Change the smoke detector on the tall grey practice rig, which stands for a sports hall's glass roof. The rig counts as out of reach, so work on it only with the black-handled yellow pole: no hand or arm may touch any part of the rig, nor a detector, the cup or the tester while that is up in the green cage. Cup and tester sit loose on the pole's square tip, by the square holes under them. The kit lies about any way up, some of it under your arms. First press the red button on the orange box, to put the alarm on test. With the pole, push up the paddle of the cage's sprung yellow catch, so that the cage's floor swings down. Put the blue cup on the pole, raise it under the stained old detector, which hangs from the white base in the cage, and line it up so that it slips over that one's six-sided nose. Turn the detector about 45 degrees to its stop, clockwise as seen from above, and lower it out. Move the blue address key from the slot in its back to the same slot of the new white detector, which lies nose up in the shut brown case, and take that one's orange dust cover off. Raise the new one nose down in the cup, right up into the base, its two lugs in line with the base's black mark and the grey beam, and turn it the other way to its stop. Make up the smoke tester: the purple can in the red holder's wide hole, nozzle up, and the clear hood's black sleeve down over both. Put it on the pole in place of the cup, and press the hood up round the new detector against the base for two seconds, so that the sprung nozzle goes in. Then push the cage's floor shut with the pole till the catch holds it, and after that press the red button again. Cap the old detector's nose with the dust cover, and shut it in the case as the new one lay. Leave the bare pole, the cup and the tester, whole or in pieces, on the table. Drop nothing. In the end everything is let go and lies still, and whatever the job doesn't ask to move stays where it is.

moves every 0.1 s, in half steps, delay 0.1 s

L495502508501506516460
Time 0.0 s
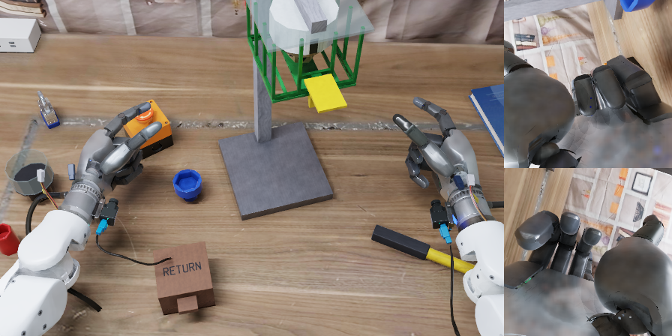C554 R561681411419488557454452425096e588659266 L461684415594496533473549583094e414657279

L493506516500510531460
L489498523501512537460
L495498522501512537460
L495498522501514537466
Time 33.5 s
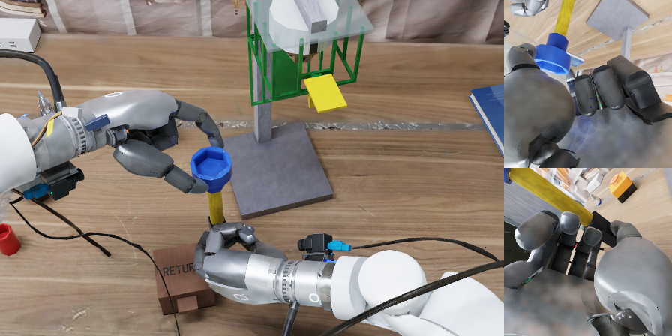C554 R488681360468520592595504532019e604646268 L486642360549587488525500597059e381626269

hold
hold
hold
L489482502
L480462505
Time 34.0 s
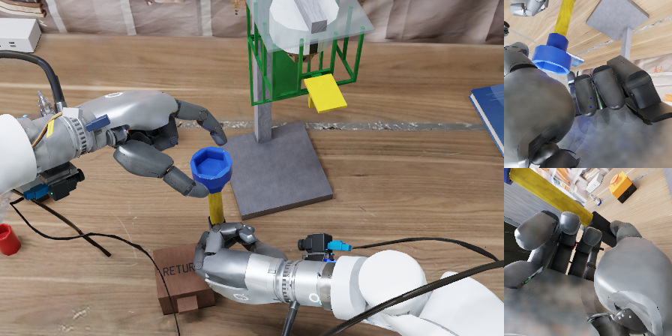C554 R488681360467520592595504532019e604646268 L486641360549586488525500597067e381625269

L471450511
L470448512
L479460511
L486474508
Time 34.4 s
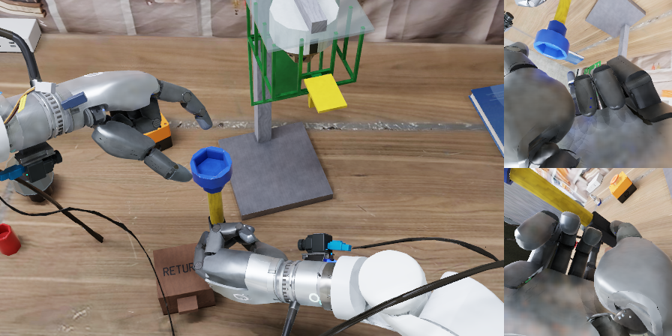C554 R488681360467520592595504532019e605646268 L482633361549586487525500597067e380624270

R523504519502494499490 L495488503
R546506537502488499490 L497494502
R565508556501490497490
R566504558502490499490 L490506514501494497500
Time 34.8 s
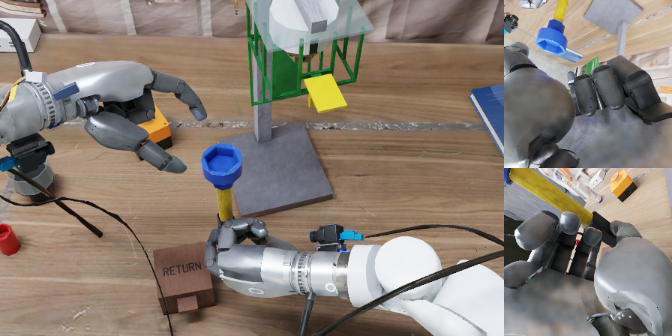C554 R492682363461521590592505538019e606644269 L481631361549586488524500597067e380624270

R565504556503488498490 L479516527500486493500
R564506554503490498490 L477522531499484491500
R547500546502494499490 L472526534499482491500
R533494534 L465528543498480489500
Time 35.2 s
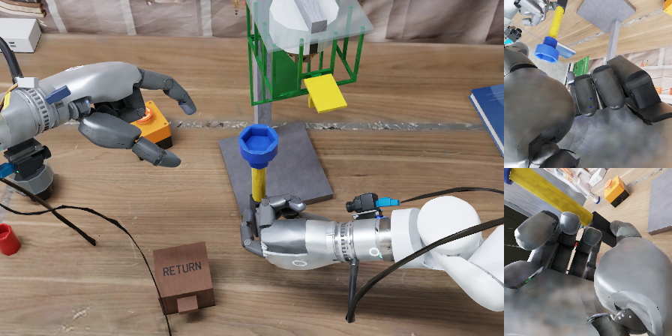C554 R504683372454520586589504546019e608641273 L477634366554584493516498599067e381627267

R521490527501496502490 L471526537498482489500
R519490526 L477522528498486492500
R521490530502496499490 L482518520499490494500
R520488528e502480527 L481518523499490494500
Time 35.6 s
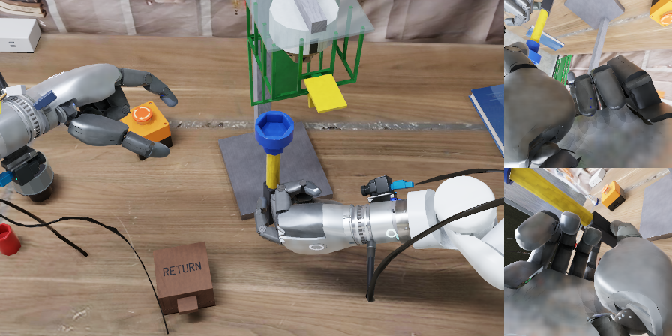C554 R508683377451520585587504549019e607639277 L472638373559580499504498600067e383631264

R518486529502498499490e503476528 L483518522499488494500
R519490526502496499490 L483518522499488494500
R517490524 L483518522499490494500
R517488527500496500490 L481518523499490494500
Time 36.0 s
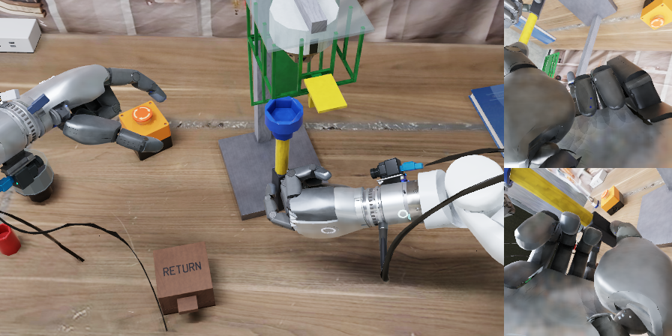C554 R511681381449519584586504551019e608637281 L469641377563578503497498600067e384633263

R514486527e499478529 L481518523500488493500
R516486530500498500490e500474531 L483518522501488494500
R521480530502496499490 L482520520499490494500
R522470531502496499490 L483518522499490494500
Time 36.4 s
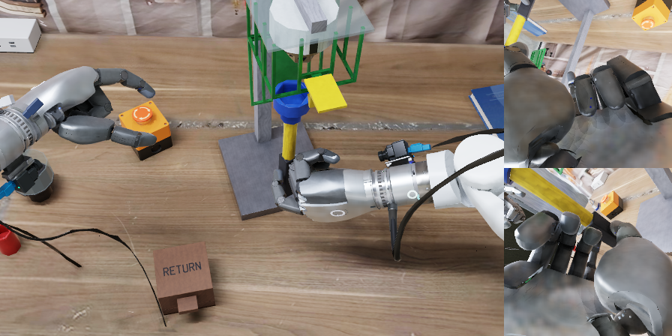C554 R515678387447520582584504554019e607633286 L465645383566575509488498599067e386637261

R512474523 L488512515498492497500
R505470511e511470514 L492508510499494498500
R501470502e516466511 L493504511501496497500
R503470501 L493506511501496497500
